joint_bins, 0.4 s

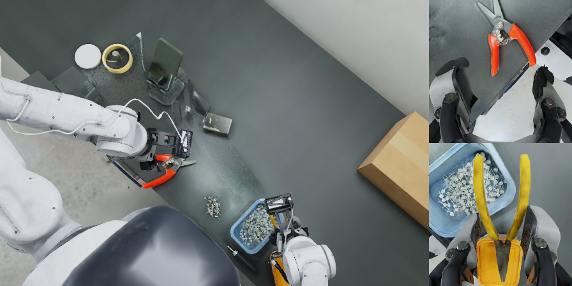R joints -74 -50 58 -117 -51 -14 78, 339 -145 96, 22 31 -93, 83 -56 1, 47. L joints 10 -9 14 -135 24 4 -53, 251 235 152, 15 -21 -97, -81 -59 0, 68. Camera 195 -22 1308, 15 14 -98, 67 -74 0

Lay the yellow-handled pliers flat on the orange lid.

59 193 168 101 144 141 76 6 128 128 128 128 128 128 128 148
